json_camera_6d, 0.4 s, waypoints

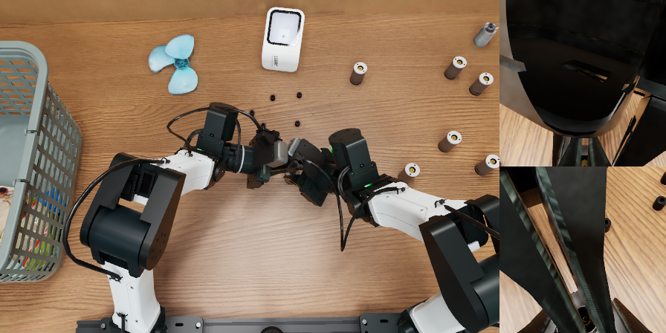R 91 12 902, -62 -11 78, 48 -83 27, 30. L 89 2 875, 95 14 28, -4 93 -35, 3. Camera 902, -4 -33 -94
{"right": {"position": [0.091, 0.012, 0.902], "rotation": [-0.617, -0.542, -0.570, 0.484, -0.833, 0.268], "gripper": 0.030}, "left": {"position": [0.089, 0.002, 0.875], "rotation": [0.312, -0.327, -0.892, -0.035, 0.934, -0.354], "gripper": 0.003}}

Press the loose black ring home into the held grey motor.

{"right": {"position": [0.091, 0.012, 0.902], "rotation": [-0.617, -0.543, -0.570, 0.484, -0.833, 0.269], "gripper": 0.018}, "left": {"position": [0.087, 0.010, 0.890], "rotation": [0.317, -0.333, -0.888, -0.028, 0.933, -0.360], "gripper": 0.002}}
